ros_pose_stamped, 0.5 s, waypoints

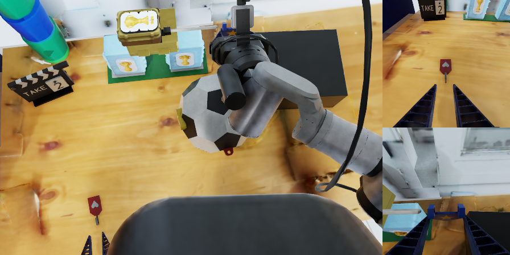R 557 -112 170, 84 5 -54, 6 -100 0, 59. L 105 228 37, 89 19 -41, 21 -98 0, 31. Camera 139 2 888, 26 -1 -97, -4 -100 0
right_pose: {position: {x: 0.5573, y: -0.1119, z: 0.1702}, orientation: {x: -0.878, y: -0.028, z: -0.477, w: 0.014}}
right_gripper: {position: 0.0591}
left_pose: {position: {x: 0.1046, y: 0.2276, z: 0.0366}, orientation: {x: -0.835, y: -0.089, z: -0.540, w: 0.059}}
left_gripper: {position: 0.0307}

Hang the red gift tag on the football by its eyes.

right_pose: {position: {x: 0.5572, y: -0.0987, z: 0.1709}, orientation: {x: -0.880, y: -0.027, z: -0.474, w: 0.009}}
right_gripper: {position: 0.0184}
left_pose: {position: {x: 0.1045, y: 0.2277, z: 0.0364}, orientation: {x: -0.836, y: -0.089, z: -0.539, w: 0.059}}
left_gripper: {position: 0.0301}
